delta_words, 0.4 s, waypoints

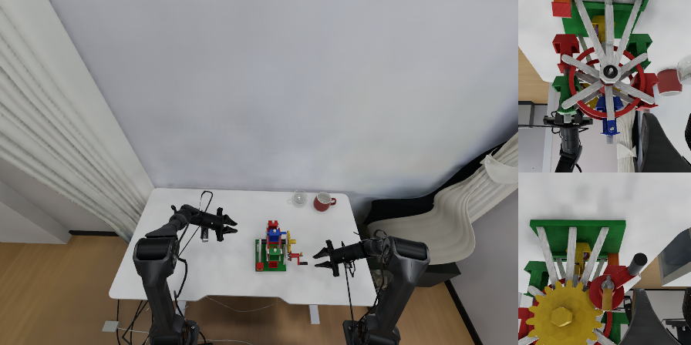R 270 958 330, -76 65 -1, 1 0 -100, 29. L -89 870 441, 77 64 10, -13 0 99, 23. Camera 1103, 2 75 66, 100 -2 0

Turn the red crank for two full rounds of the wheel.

R right 12 up 11 away 2 cw 1 open 1 L right 0 tipaway 0 open 1
